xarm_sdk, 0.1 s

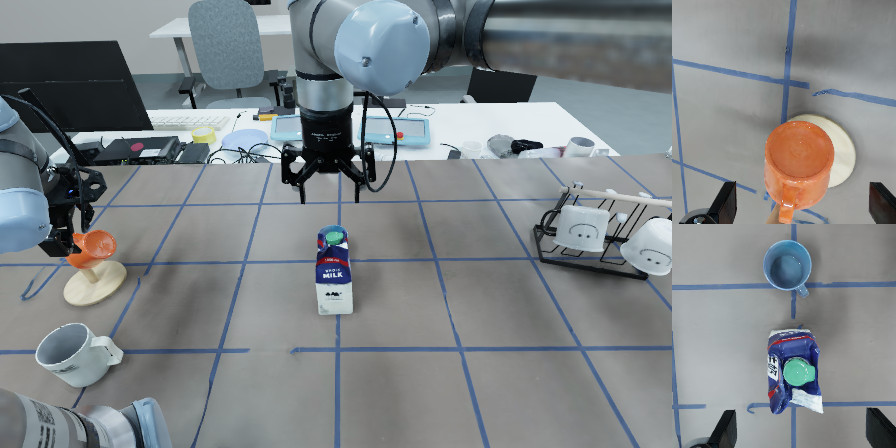R 438 5 283, 0 0 -100, 1 -100 0, 88. L 459 497 204, 33 25 -91, -93 -10 -37, 88. Camera -19 -14 640, 74 2 -67, 0 -100 -2
right.set_servo_cartesian([437.6, 5.4, 283.5, 180.0, 0.1, 0.3])
right.set_gripper_position(850)
left.set_servo_cartesian([458.7, 496.8, 204.3, -158.0, 11.6, -79.4])
left.set_gripper_position(847)

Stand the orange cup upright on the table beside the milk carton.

right.set_servo_cartesian([437.6, 5.5, 283.5, 180.0, 0.1, 0.3])
right.set_gripper_position(849)
left.set_servo_cartesian([471.9, 508.5, 164.4, -158.1, 11.6, -79.9])
left.set_gripper_position(850)
